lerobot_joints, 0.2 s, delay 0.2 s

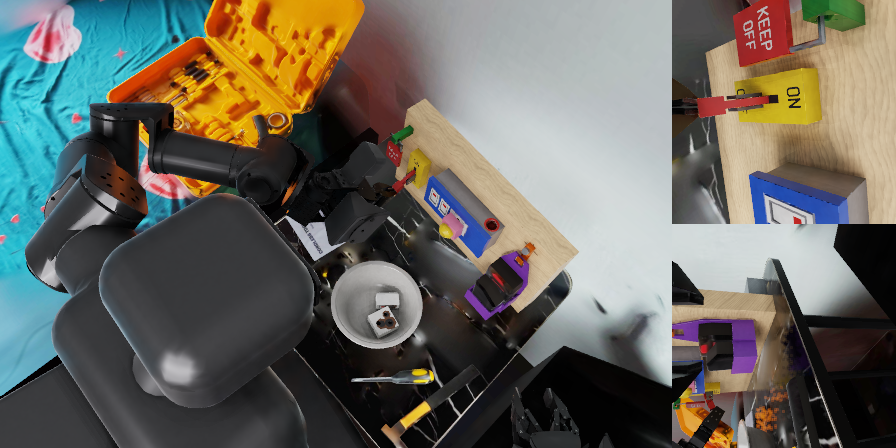R joints -37 -92 85 -113 120 20 -15, 383 -294 131, 59 69 -42, -76 65 -1, 42. L joints -26 54 -55 -119 77 26 48, 487 151 94, 79 -17 -59, -23 -97 -3, 0. Camera 33 -205 1086, 30 34 -89, 75 -66 0
{"right_j1.pos": -36.9, "right_j2.pos": -92.3, "right_j3.pos": 85.4, "right_j4.pos": -113.4, "right_j5.pos": 119.7, "right_j6.pos": 20.1, "right_j7.pos": -15.3, "right_grip.pos": 40, "left_j1.pos": -26.2, "left_j2.pos": 54.4, "left_j3.pos": -55.2, "left_j4.pos": -119.5, "left_j5.pos": 76.9, "left_j6.pos": 25.6, "left_j7.pos": 47.6, "left_grip.pos": 0}

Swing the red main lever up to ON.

{"right_j1.pos": -36.9, "right_j2.pos": -92.3, "right_j3.pos": 85.4, "right_j4.pos": -113.4, "right_j5.pos": 119.7, "right_j6.pos": 20.1, "right_j7.pos": -15.3, "right_grip.pos": 40, "left_j1.pos": -27.4, "left_j2.pos": 54.9, "left_j3.pos": -49.3, "left_j4.pos": -123.9, "left_j5.pos": 82.2, "left_j6.pos": 30.9, "left_j7.pos": 51.0, "left_grip.pos": 0}
